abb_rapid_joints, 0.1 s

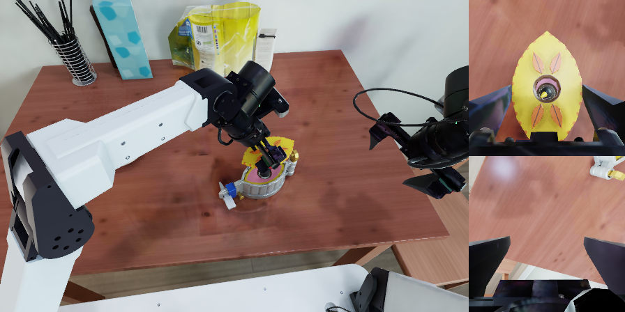R joints -26 67 65 -69 -8 33, 230 -373 192, 34 3 -94, 77 57 29, 87. L joints -54 129 122 -54 9 16, 320 -147 153, 17 -48 -86, -94 -34 0, 77. Camera -35 -37 623, 59 -6 -80, -11 -99 0
T_ROB_R: MoveAbsJ [-25.6,67.4,65.0,-69.4,-8.4,32.6], vmax, fine, tool0;
T_ROB_R: g_MoveTo 87.5;
T_ROB_L: MoveAbsJ [-53.9,128.7,122.4,-53.6,9.0,16.3], vmax, fine, tool0;
T_ROB_L: g_MoveTo 77.1;

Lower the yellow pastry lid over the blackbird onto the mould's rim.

T_ROB_R: g_MoveTo 87.8;
T_ROB_L: MoveAbsJ [-54.0,128.4,121.3,-52.9,8.9,16.3], vmax, fine, tool0;
T_ROB_L: g_MoveTo 75.2;
